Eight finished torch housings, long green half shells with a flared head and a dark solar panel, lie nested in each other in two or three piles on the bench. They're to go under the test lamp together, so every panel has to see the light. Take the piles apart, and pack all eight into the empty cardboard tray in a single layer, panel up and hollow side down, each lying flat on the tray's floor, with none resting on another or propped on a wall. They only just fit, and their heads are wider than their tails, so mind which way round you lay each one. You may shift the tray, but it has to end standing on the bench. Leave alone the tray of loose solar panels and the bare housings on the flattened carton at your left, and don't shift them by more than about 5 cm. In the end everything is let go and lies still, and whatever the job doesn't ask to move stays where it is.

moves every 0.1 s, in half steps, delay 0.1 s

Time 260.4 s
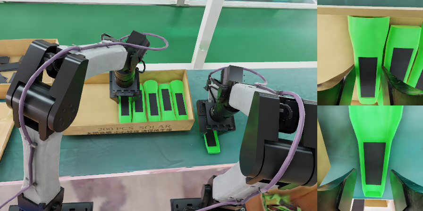C556 R560675346497596527600501509057 L488669371495595532599502510040

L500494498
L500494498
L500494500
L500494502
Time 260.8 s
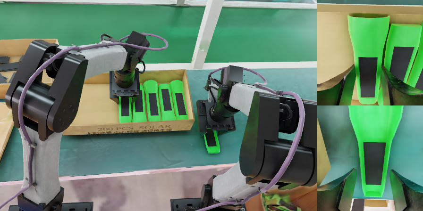C556 R560675346497596527600501509057 L488669370495595531599502510040

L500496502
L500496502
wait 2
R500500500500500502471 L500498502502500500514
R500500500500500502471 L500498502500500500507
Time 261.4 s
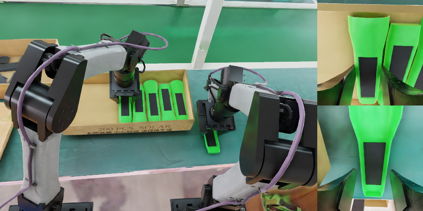C556 R560675346497596527600501509051 L488669370496595532599501510041

R502500500500500500482
R502500500500502500488
R502500500500502500488
R502500500500500500488
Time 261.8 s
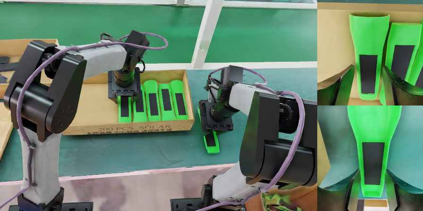C556 R560675346497596527600501509041 L488668370495595532599502510047

hold
L500498502
L500496502
R499494496498500500490 L498488500
R500490492496500501490 L498480500
R498478489 L500470492
R495466487495500503490 L501460486496502497500
R490428500508498510490 L504438482485500485500
R486390518525498515490 L508420479471498472500
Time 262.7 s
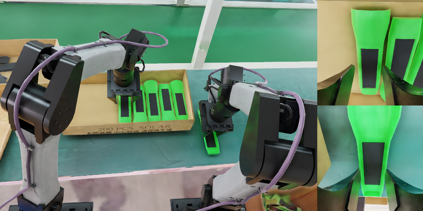C556 R559674344496597524600502509041 L488665368496595530600501510047

R479344565566492526490 L502414480451490451500
R472320598598484532490 L487420475433480436500
R455320613612466531490 L476442467423476425500
R441324629620452524490 L479464453418476420500
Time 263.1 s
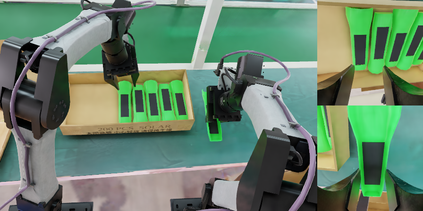C556 R558655351486585550599509511041 L488648372519596518596477518047

R420340625617438517490 L491460445421474415500
R405348616614430513490 L497442453430472410500
R387354598611422506490 L497426465439466406500
R369352584614416503490 L491418474446460405500
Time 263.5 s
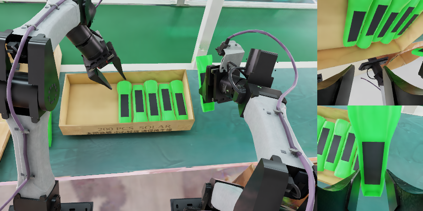C556 R549639367463552577592508539041 L483641368554584495577453544047

R352372558610412500490 L486422479451456407500
R346388534606410499490 L480430478451454409500
R336404504604410499490 L482442476457458422500
R333414481606408499490 L484442478467462432500
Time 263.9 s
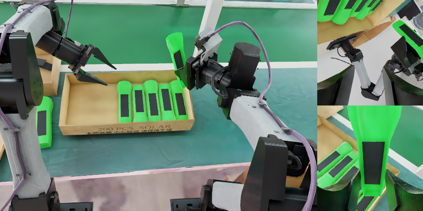C556 R527630376430519569568489572041 L478633365584555496542441569047

R335436450602412502490 L492452480475472452500
R342452432597416503490 L496460481480480465500
R372470425580432506490 L498468487486486477500
R396480428566444507490 L498476491487490483500
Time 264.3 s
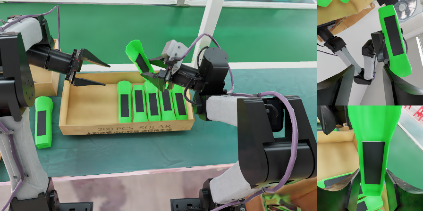C556 R501630371406500535533464587041 L477630362593537501522442579047

R433484446545462507490 L497480495488492487500
R455486460532476504490 L495482497490492488500
R478480477525486505490 L495484497490492490500
R489480485522492504490 L495484497490492490500
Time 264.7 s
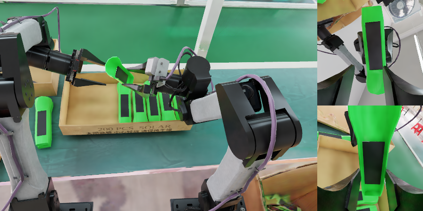C556 R489632364401495516516452586041 L477629362594535502520442579047

R494482491518496504490 L495486497489494492500
R496482491516496503490 L498490498491496494500
R496482491514496503490 L500494498495498497500
R496482491514496503490
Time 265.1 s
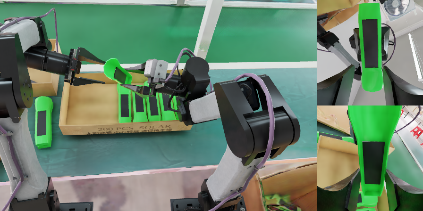C556 R489632364401494514515450585041 L476627362595532504516444582047

R498484491512498502490
R497488493510498502490
R499492496506500501490
R500492498
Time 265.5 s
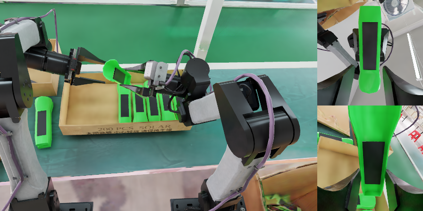C556 R488631363401492513515446583041 L476627362595531504515445582047

R500494500
R500496500
R500496500
R502496500
R502496500
R500496500
hold
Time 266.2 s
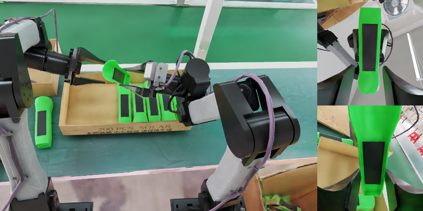C556 R488630362401492512514445582041 L476626362595531504515445582047

hold
hold
hold
L507496497500500498512
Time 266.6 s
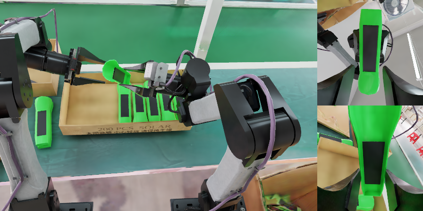C556 R488630362401492512514445582041 L476626362595531504515445582047

L513490495500500498512
L526488495500500498507
L533488497
L536492501507500497500
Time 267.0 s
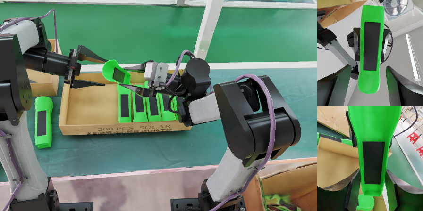C556 R488630362401492512514445582041 L477625360595532504514447584058

L534494503507502497500
L527498507507500497500
L525498507507500497500
L524498505507502497500
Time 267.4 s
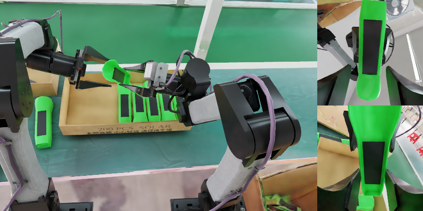C556 R488630362401492512514445582041 L481625359595532504514448584058

L524496503507502497500
L522496502507502495500
L516496503507502495500
L513496505509502496500
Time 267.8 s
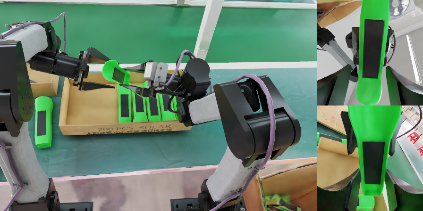C556 R488630362401492512514445582041 L483625358595532503514448584058

L511496506509502498500
L509496506509502498500
L509496506509504498500
L509498506509504498500
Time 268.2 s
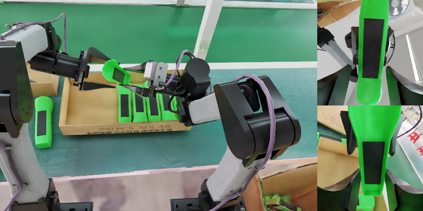C556 R488630363401492512514445582041 L484624358595532504514448584058

L509498506507502497500
L505498507507502497500
L501498506
L499500504
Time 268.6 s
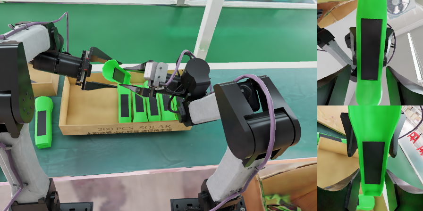C556 R488630363401492512514445582041 L485624358595531503515446583058

L499500504
L499502504
L499502504
L499502504
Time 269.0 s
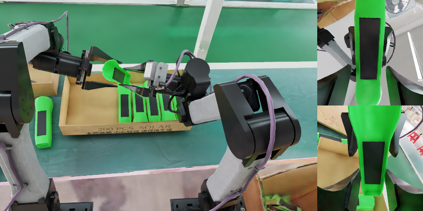C556 R488630363401492512514445582041 L485624358595530504514445582058

L500504502
L500506502
L500506500
L500504500
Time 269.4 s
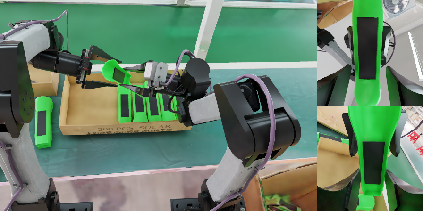C556 R488630363401492512514445582041 L485623359595530504515444582058

hold
L500502500498500500470
L500502500498500500470
L500502500500500500482
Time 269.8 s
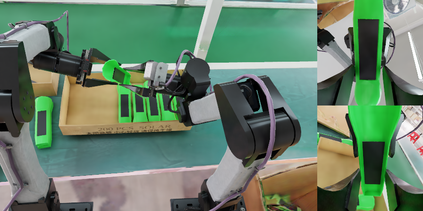C556 R488630363401492512515445582041 L485624359595530504515445582044

L500500500500500500489
L500500498500500500489
L500500498500500500489
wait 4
R500498500500498500518
R500498500500498500518
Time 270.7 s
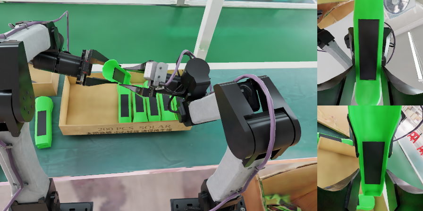C556 R488630363401492512515445582042 L485624359595530504515445582040

R500498500500498500514
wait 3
R503498496 L498500498
R505496497 L497500495
R516498493498498500500 L487504493500502502490
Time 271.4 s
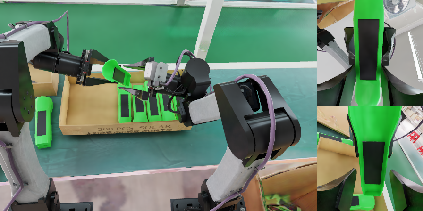C556 R488630363401492512515445582057 L485624359595530504515445582040

R527498489496498501500 L479508492499504504490
R557502489477510502500 L468524498504512521490
R582510490459522502500 L458540508513518537490
R586516507436546503500 L458562516530528565490
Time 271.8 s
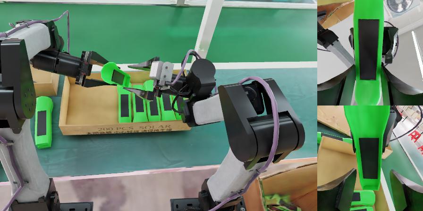C556 R493629362401492515516448584057 L484625359594533501520443579040

R578530528413564505500 L465580513540538586490
R572552547400576502500 L468586516550540598490
R576578560390584498500 L471590523555542603490
R587594564388588490500 L462580535565536605490
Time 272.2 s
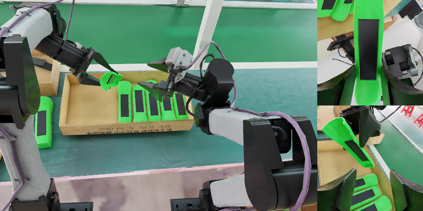C556 R504627364409498541540474588057 L481634361577564496552441561040

R595588566391588484500 L451560553577530605490
R606576552397588475500 L441530568589522604490
R613574535398588469500 L439512571594516601490
R622566512398584461500 L440504565595508595490
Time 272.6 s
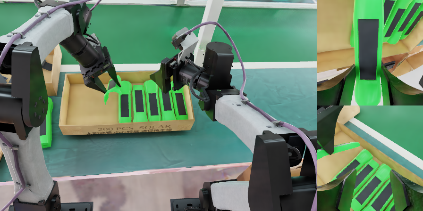C556 R515633374432529568572507569057 L480644363542590509585458530040

R627564497397582455500 L443498562594502588490
R631560479398576451500 L448500547585498572490
R629550465398568447500 L454498538576494558490
R612536470416554452500 L459500531555492540490
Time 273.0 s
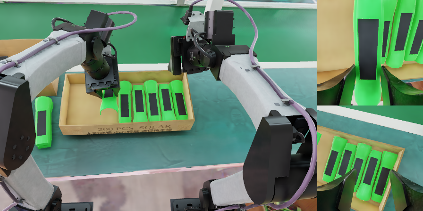C556 R530633380467566567593512534057 L477650360511592537598485510040

R591524482433544460500 L468502526538492526490
R564522488455530472500 L474488536530492514490
R543516498469520482500 L480478537526492511490
R530518494480514490500 L482470537525492509490
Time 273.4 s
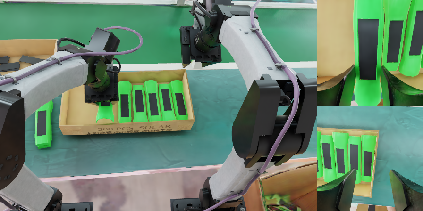C556 R540633381490585551599502515057 L475655358502590544600494508040

R522516494485510493500 L484468538525492507490
R518518491489508496500 L485468536523492507490
R515516495491508496500 L483470533523492507490
R515516497491508496500 L484474527519494508490
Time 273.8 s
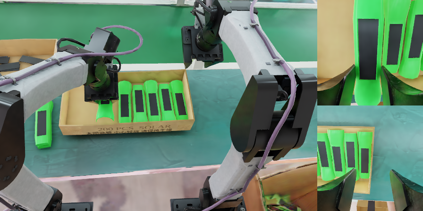C556 R542633381493587548599501513057 L475653360501588548599494508040

R513516496491508496500 L488482520513494507490
R511512498493506496500 L489494512507496506490
R506508499496504499500 L495500505
R504502501
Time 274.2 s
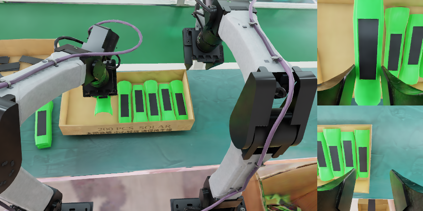C556 R543635381496589545600500510057 L473651363498584554599496510040

hold
L501502496
L503502496
L503502496
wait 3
L505516495496500501490
L512528492491502502490
L513550495487502504490
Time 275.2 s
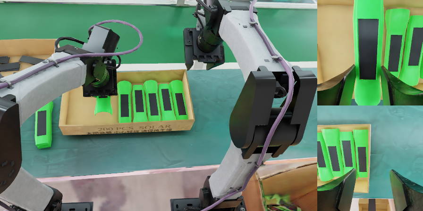C556 R544635381496589545600500509057 L473651363497584554599497510040

L511566498485500505490
L504562499487498505490
L502556500489498504490
L501546504493496503490
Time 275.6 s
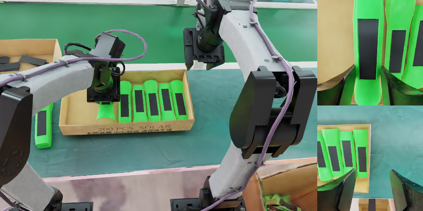C556 R544635381496589545600500509057 L475658361496587549600500508040

L501546506496496501490
L500546502493496503490
L500542502493496503490
L501536504496496501490
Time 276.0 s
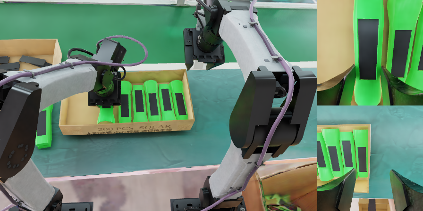C556 R544635381496589545600500509057 L475663361495588547600501508040

L500530502496496501490
L504528501496496501490
L510526502496496501490
L512524500496496501490
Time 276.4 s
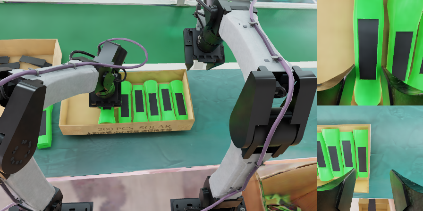C556 R544635381496589545600500509057 L475665361495588547600501507040

L510522500496496501490
L506518501496494501490
L502516502496494501490
L499516504496494501490
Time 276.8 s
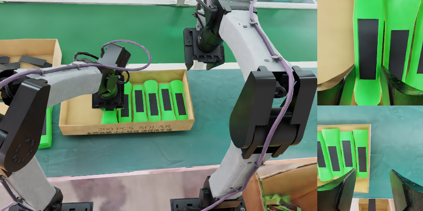C556 R544635381496589545600500509057 L477666361496588547600501507040

L499514504496494501490
L499514504496494501490
L499514504498496502490
L499508506
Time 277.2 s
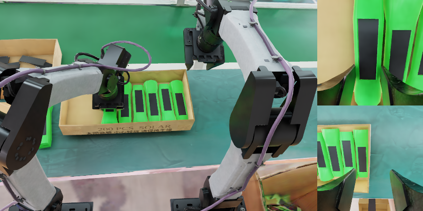C556 R544635381496589545600500509057 L477667361495589545600502508040

L501500506
L503496507
L503496507
L503496507
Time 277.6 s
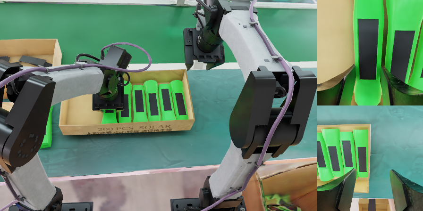C556 R544635381496589545600500509057 L477668361494589545600502509040

L503496507
L501496504
hold
hold
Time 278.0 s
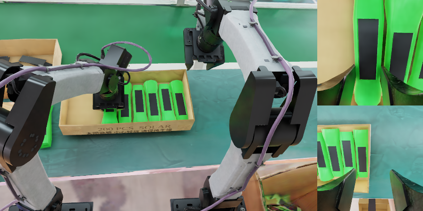C556 R544635381496589545600500509057 L477668361494589545600502509040

hold
L500500500500500500514
L500500500500500500507
hold
hold
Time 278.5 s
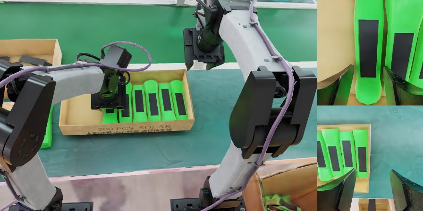C556 R544635381496589545600500509057 L477668361494589545600502509048

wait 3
L500498498
L499496496
L499488496
L499480494
L498470491
L495462485
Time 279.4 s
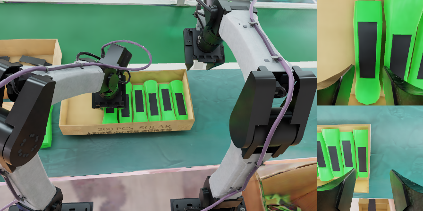C556 R544635381496589545600500509057 L477667362494589546600502509047

L469446482496496501500
L444428483496492501500
L399424484494482501500
L359432482492476500500
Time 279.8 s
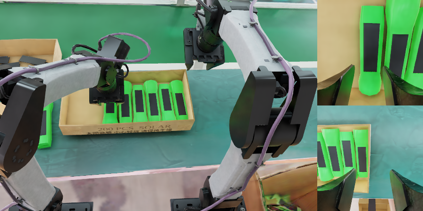C556 R544635381496589545600500509057 L474660363493588547599501512047

L340446466485474501500
L342456452482478498500
L353464440482484496500
L359468431483490494500
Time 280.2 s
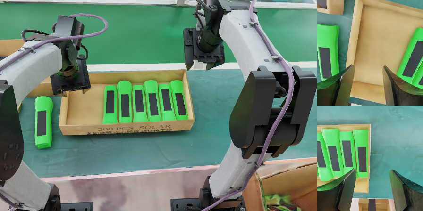C556 R544635381496589545600500509057 L447651363482589543595503532047

L368488424483502493500
L380504427486512491500
L438540451488528489500
L495568473488540489500
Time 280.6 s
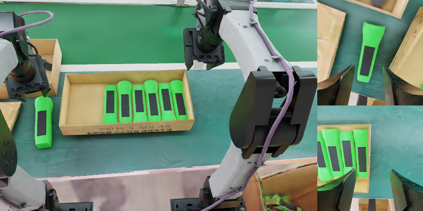C556 R544635381496589545600500509057 L422649355480591536591505541047

L533578480488536487500
L538572481488526487500
L527546485492516490500
L522526490496510491500
